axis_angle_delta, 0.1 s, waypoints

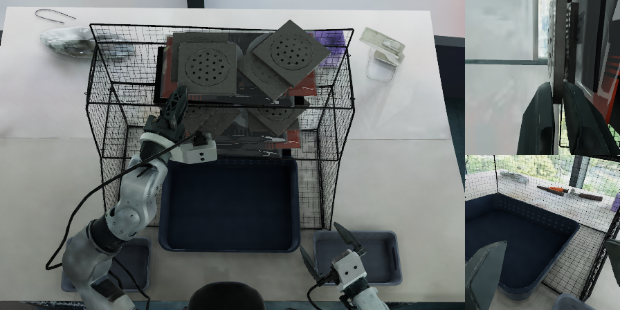R 233 -184 161, 86 50 -12, 51 -85 11, 82. L 417 81 431, 94 -35 -1, -1 0 -100, 9. Camera -1 4 1147, 39 -1 -92, -1 -100 1

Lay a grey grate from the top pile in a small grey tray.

right position: 0.0 0.0 0.0
left position: -0.4 -0.1 0.9; rotation: -0.14 -0.96 -0.23 1.1; gripper: 0.0
